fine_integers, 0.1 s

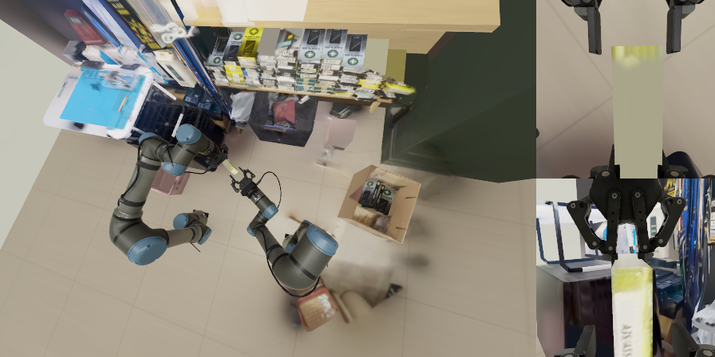R 381 28 386, 57 82 0, 82 -57 0, 64. L 432 104 422, 0 -1 -100, -82 57 -1, 27. Camera 244 -306 1184, 17 17 -97, 23 -97 -13
38089,2817,38632,-16368,-8547,-16408,6424,43230,10391,42177,-14531,27837,-112,2745

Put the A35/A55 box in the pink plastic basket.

36149,73,38602,-16378,-8550,-16407,7415,42995,14262,44074,-14542,27842,-94,3
